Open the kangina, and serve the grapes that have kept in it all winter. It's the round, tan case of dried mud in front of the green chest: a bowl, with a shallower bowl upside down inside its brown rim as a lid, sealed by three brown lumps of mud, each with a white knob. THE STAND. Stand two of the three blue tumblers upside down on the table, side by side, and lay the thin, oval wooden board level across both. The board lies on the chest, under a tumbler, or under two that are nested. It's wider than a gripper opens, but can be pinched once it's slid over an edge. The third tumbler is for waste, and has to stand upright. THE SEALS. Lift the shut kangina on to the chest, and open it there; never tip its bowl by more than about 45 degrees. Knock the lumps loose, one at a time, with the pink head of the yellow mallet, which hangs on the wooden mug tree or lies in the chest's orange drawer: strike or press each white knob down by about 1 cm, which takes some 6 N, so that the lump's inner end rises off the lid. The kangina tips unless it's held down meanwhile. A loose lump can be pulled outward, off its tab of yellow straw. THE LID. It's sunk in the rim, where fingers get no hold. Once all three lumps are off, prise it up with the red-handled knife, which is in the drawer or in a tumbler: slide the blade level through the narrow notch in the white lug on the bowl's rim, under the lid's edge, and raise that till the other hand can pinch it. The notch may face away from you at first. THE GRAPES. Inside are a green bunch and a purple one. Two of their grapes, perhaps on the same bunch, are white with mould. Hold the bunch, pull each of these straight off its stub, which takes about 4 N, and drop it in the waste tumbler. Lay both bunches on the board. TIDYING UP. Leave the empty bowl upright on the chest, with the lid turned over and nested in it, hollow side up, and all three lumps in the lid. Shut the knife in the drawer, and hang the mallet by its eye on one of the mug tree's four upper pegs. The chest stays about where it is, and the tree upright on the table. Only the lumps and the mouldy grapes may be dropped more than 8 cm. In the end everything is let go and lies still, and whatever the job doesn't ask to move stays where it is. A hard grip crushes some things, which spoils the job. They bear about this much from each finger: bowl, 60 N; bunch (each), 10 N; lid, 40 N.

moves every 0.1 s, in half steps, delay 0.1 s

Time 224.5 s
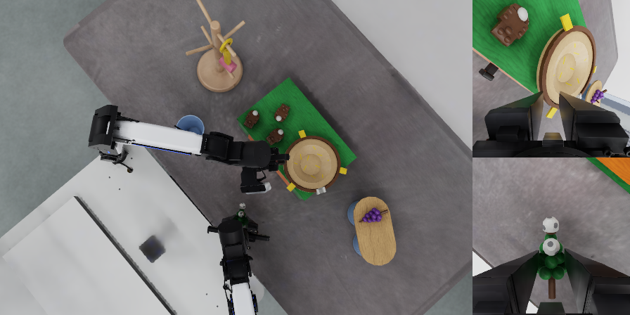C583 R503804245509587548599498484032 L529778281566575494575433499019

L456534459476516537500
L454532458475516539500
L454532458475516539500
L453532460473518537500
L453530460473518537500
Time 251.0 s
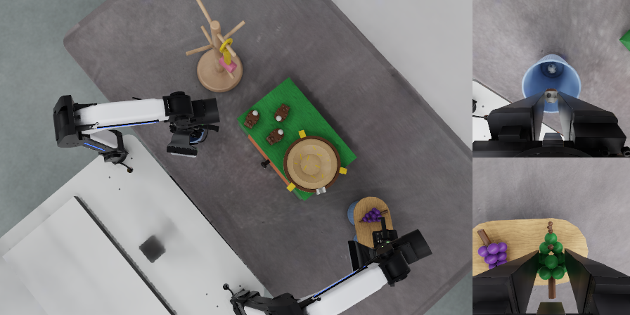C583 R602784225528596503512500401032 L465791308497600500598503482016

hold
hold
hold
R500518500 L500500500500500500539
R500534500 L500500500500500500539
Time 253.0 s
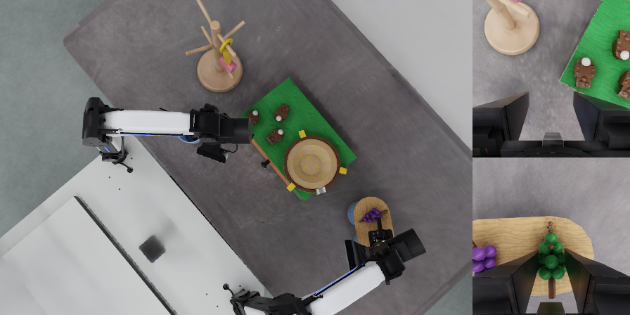C583 R602791225527596502511499401032 L494779314517591539592499461054

L560524510522512490500
L546524508519510493500
L539522507517508493500
L534522506514506496500
L529518504511506496500
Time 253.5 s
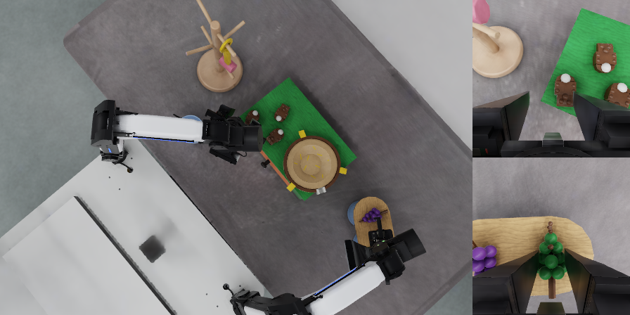C583 R602791225527596502512499401032 L505783316525583550589501454054

L521516503508504497500
L518514500507504498500
L517514502507504498500
L517516502507504498500
L517514502507502498500
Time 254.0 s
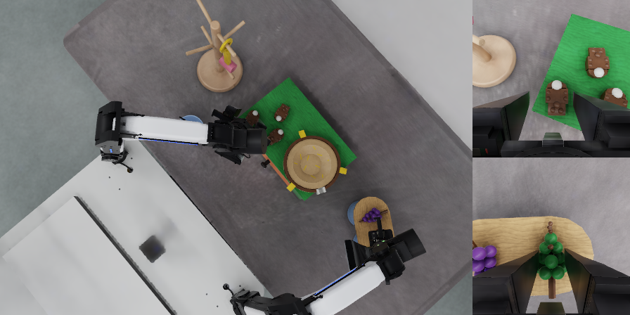C583 R602791225527596502512499401032 L509785317529579553587501451054

L517516502507502498500
L513512500506502500500
L507508501
L503506500
L504506498
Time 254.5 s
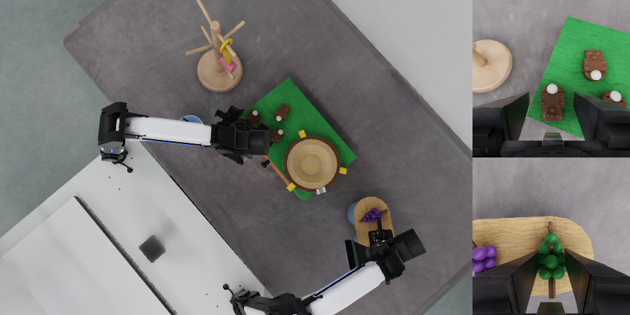C583 R602791225527596502512499401032 L511787317530578555586502450054

L504506498
L503506500
L503504500
hold
hold
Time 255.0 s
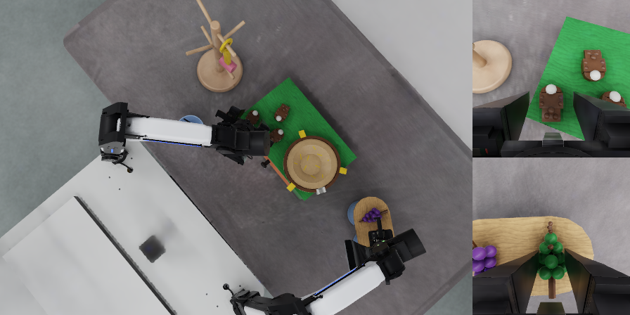C583 R602791225527596502512499401032 L512787317530577556586502450054

hold
hold
R500500500500500500514 L500518500
R500500500500500500510 L500538500
R499476502500500500505 L500542500
R497454500 L502534501
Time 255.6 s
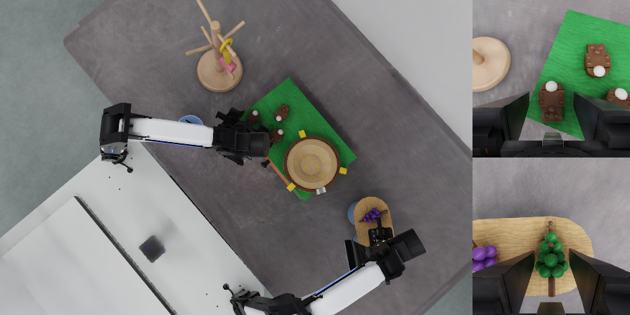C583 R602790225528596503512499401043 L511793317530578556586503450054

R491448498 L503516503
R481456494500502503500 L502506501
R462460491503506505500
R450462491506508508500
R437470490508508509500
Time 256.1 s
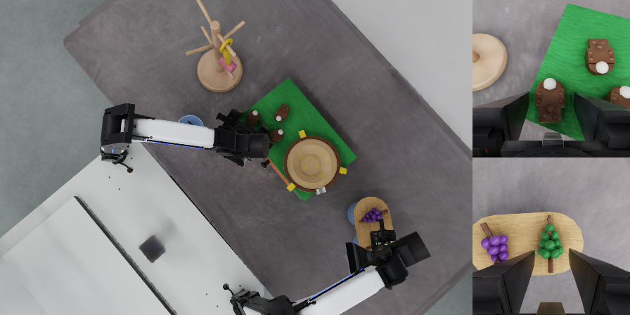C583 R598779224528596503510501400043 L512795317531577556586502450054

R434482491508508509500 L499504502
R453492494506506508500
R461502496506506505500
R463510497506506505500
R466508500506506505500
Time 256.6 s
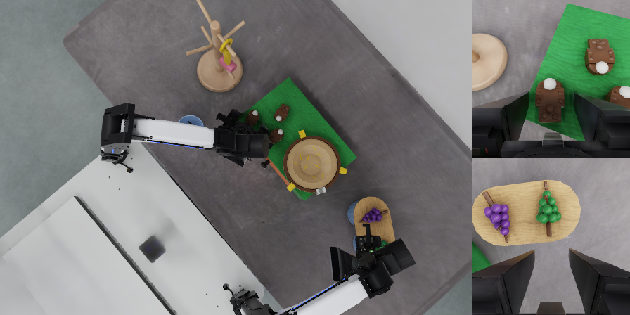C583 R586776221523597506505505400043 L512795317531577556586502450054

R473506501507506504500
R479508500506504502500
R483506501
R486506501503502503500
R486506501503504503500
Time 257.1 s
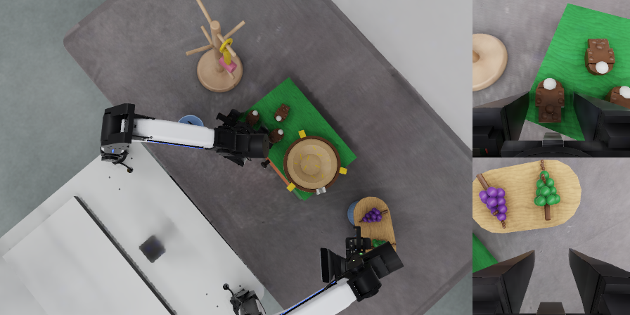C583 R580778221522597509503508400043 L512795317531577556586502450054

R484506500505504504500
R486506501
R492504501
hold
hold
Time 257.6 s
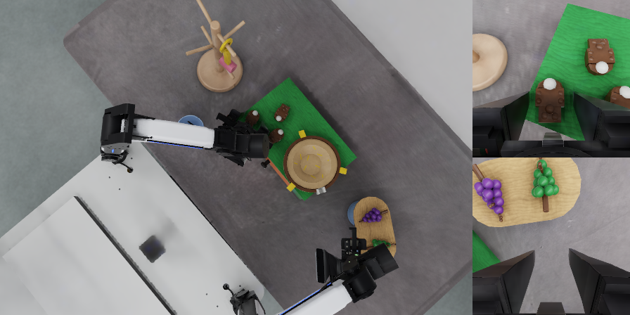C583 R578779220521597510501510400043 L512795317531577556586502450054

hold
hold
hold
hold
hold
L500500500498500499468
